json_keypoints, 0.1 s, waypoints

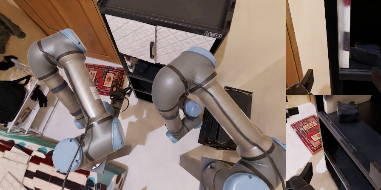R 446 15 685, 50 61 -62, 78 -63 1, 87. L 479 285 664, 99 -3 -14, -3 -100 0, 88. Camera 87 -5 1618, 31 14 -94, 18 -98 -8
{"right": {"points": [386.0, -58.1, 758.7, 404.4, 48.9, 684.5, 487.7, -19.0, 685.1]}, "left": {"points": [360.3, 288.1, 680.3, 477.6, 231.0, 663.6, 480.5, 338.6, 663.7]}}

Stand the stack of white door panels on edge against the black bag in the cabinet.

{"done": true}
